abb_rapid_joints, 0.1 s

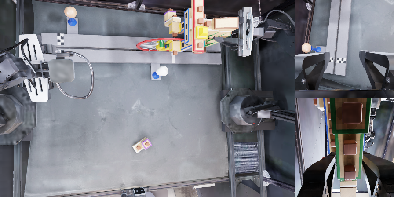R joints -80 -13 42 84 75 57, 250 -199 280, -1 98 -21, -99 -3 -10, 31. L joints 32 -48 44 0 58 30, 131 270 248, 30 -50 -81, -95 -12 -28, 50. Camera -4 197 870, 7 -27 -96, -2 -96 27
T_ROB_R: MoveAbsJ [-79.9,-12.6,41.6,84.3,75.3,56.8], vmax, fine, tool0;
T_ROB_R: g_MoveTo 30.8;
T_ROB_L: MoveAbsJ [32.4,-48.1,43.9,-0.4,58.0,29.9], vmax, fine, tool0;
T_ROB_L: g_MoveTo 49.6;

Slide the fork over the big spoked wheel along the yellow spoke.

T_ROB_R: MoveAbsJ [-81.9,-12.8,42.7,82.9,76.8,56.5], vmax, fine, tool0;
T_ROB_R: g_MoveTo 0.0;
T_ROB_L: g_MoveTo 50.5;
